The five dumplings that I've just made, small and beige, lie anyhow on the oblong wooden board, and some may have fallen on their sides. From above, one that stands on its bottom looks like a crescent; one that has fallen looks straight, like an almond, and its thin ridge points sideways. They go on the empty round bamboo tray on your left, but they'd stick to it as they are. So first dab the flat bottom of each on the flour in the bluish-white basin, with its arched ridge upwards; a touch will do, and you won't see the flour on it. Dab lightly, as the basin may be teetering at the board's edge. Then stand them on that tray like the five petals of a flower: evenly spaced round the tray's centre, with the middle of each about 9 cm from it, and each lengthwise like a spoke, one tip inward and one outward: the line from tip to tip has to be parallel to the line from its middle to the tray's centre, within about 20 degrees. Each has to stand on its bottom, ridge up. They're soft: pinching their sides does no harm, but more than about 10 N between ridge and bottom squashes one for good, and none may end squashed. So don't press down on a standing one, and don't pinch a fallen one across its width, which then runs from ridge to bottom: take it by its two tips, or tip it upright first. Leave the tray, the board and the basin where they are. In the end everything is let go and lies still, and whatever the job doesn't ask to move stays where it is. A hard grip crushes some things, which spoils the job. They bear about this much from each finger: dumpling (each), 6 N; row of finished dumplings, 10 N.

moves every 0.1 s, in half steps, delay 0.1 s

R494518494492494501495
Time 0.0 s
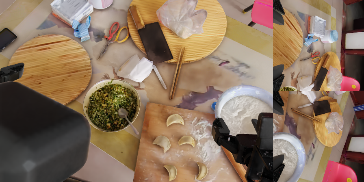C565 R570684315502561579600500497082e537667200 L408679363542557570585502447083e384672248

R486534490485490499495
R478554485477486500495
R474566480470482500495
R482546485481488500495
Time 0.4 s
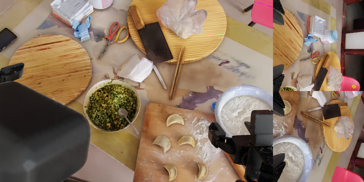C565 R566693312496572569600500506077e543664199 L408679363542557570585502447083e384672248

R483544487482486498495
R476558481478482497495
R479550484480486499495
R474548480482486498495
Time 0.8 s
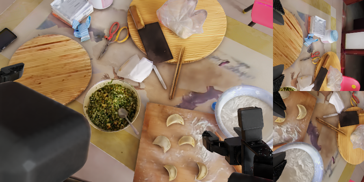C565 R562703309490581558598500518071e552660200 L408679363542557570585502447083e384672248

R468552475482482496495
R470548475483484495495
R465542472486484497495
R454540466488480496495e523474487
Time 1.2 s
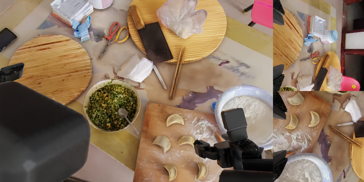C565 R556711305486586548596500528066e556656199 L408679363542557570585502447083e384672248

R448542461488478496495e522472486
R445536460491480499495
R445532460496480499495
R445532458497480499495
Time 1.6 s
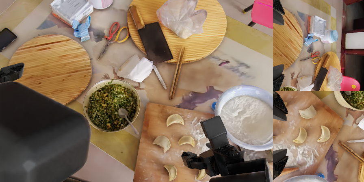C565 R545718297481589541591500542060e559652196 L408679363542557570585502447083e384672248

R466522472497488499495
R466520472498488501495
R463520473502486499495
R459524468501486502495
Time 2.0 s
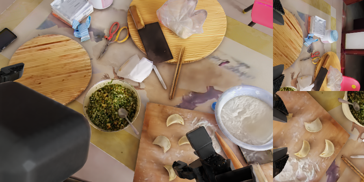C565 R536723291477589539586500552054e559648191 L408679363542557570585502447083e384672248

R467520474501490502495
R478516480500492500495
R481512483500492500495
R486510486500494500495
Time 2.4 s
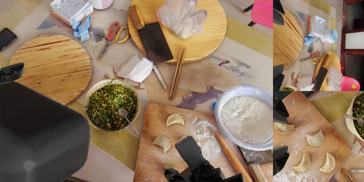C565 R532726288474589538582500557049e559645188 L408679363542557570585502447083e384672248

R489510487
R490508491500496500500
R491506493
R493508492500496500500
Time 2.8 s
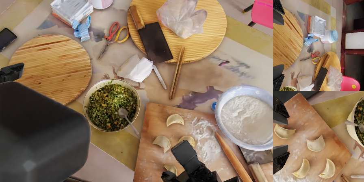C565 R529727286473589537581500559046e559644187 L408679363542557570585502447083e384672248

R494508494
R495506493500498500500
R496504495
hold
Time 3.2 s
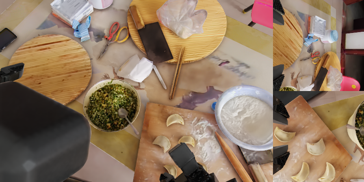C565 R528728285471588537580501560046e559643186 L408679363542557570585502447083e384672248

hold
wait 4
R499516498502500499495
R499530498502500499495
R497534492498500501495
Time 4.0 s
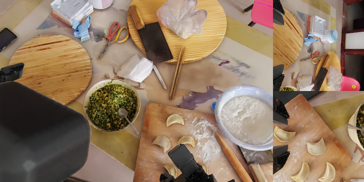C565 R528731285472588538580499560043e559643186 L408679363542557570585502447083e384672248

R499522498498500501495
R498516501500500500495
R499516503502500499495
R498514501501500502495
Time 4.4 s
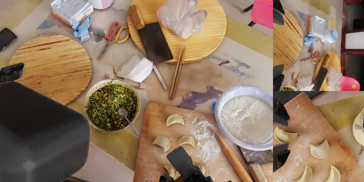C565 R528735284472588538580499560037e559644187 L408679363542557570585502447083e384672248

R500512500500500500495
R500512500500500500495
R499512503500500500495
R501510502500500500495
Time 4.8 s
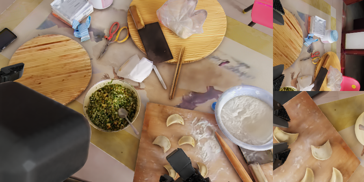C565 R528738284472588537579500561031e558645187 L408679363542557570585502447083e384672248

R499506503501500502495
R499502503501502502495
R498500501500502500495
R500500500500500500495
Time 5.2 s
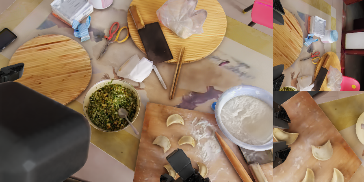C565 R528739284472588538580500560026e558645187 L408679363542557570585502447083e384672248

R501500502500500500495
R500500500500500500495
R500500500500500500495
R501500502500500500495
